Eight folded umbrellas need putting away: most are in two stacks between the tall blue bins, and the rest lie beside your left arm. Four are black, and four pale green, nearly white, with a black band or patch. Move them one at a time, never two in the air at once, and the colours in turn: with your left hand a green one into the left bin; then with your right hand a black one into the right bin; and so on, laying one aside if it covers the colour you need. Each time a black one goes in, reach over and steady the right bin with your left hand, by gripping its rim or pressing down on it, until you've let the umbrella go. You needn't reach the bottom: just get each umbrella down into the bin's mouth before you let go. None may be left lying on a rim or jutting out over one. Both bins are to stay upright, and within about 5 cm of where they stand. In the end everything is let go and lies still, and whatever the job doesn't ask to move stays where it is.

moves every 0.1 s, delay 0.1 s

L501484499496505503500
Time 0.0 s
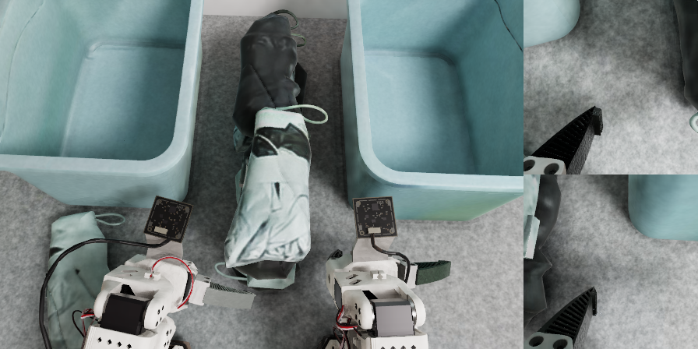C567 R529631274499586551600499502111 L478631276511590543597500475112

R500498503 L501469496492510506500
R500498502 L503449500504511503493
R500498501 L503438501514509500493
R500498502 L506435505524506495487
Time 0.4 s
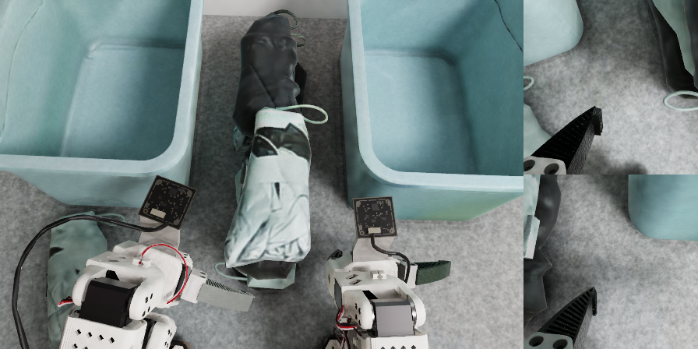C567 R529631274499586551600499502111 L479616275512590542594504465108

R500499502 L508437507528504491491
L523452518512502486489
L537467529496500483493
L537481526486497488500
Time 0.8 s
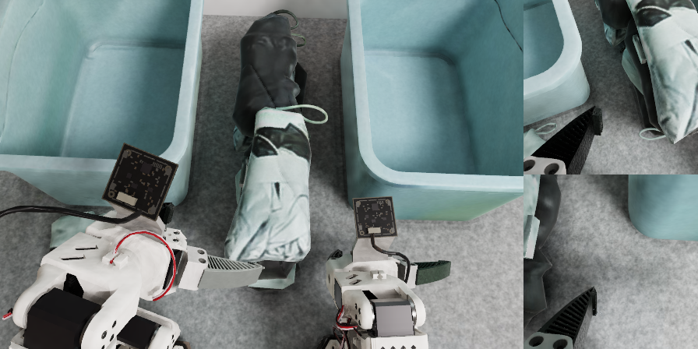C567 R529631274499586551600499502111 L488591283529575560593494463092

L532488519481494492500
L524493512485495496500
L517494508490497498500
L508497504494498500500
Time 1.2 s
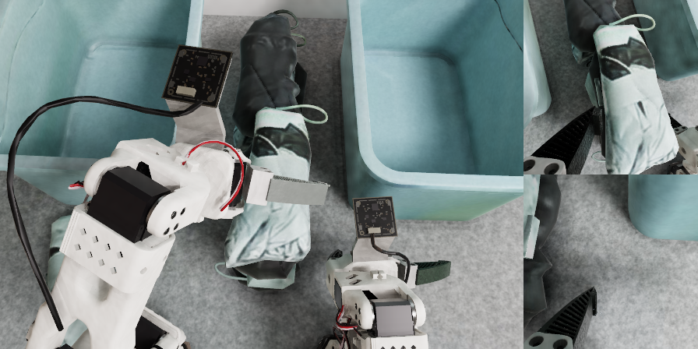C567 R529631274499586551600499502111 L497587289532582547594480472092

L503500501
hold
hold
hold
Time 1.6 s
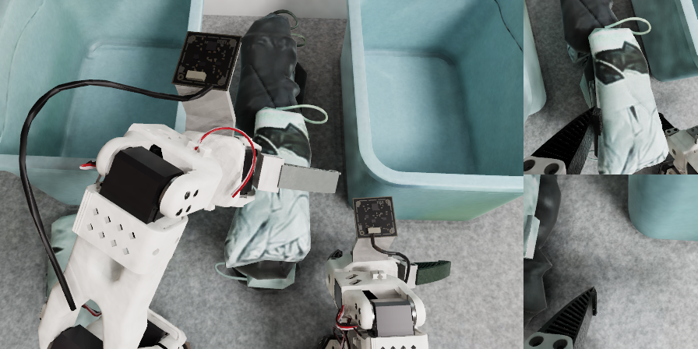C567 R529631274499586551600499502111 L499587289532584545594479474092

L499514503492498504500
L497528506485495508500
L496537506481494510500
L495542505480494512500
L496535503484496509500
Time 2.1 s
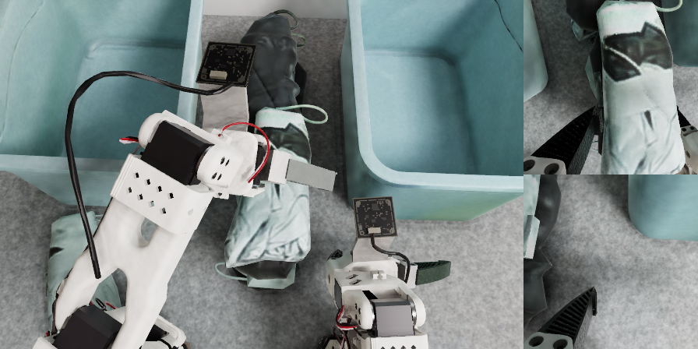C567 R529631274499586551600499502111 L498600291517596524598486484092

L497527501488498507500
L503516500494502504491
L509508499497505502491
L506503499499503501460
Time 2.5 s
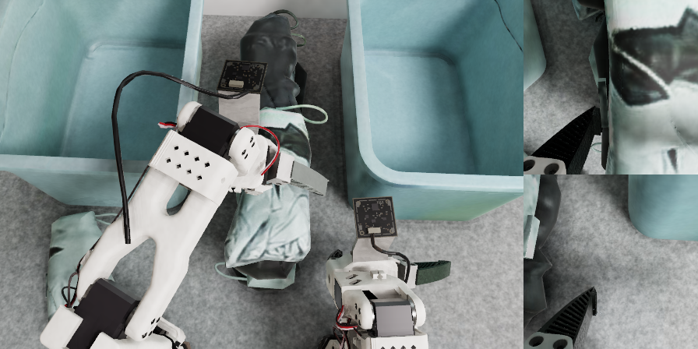C567 R529631274499586551600499502111 L499608291511599512598491484084

L502501500500501500460
L501500501501500500469
L499503500499499501478
L498503500499499501479
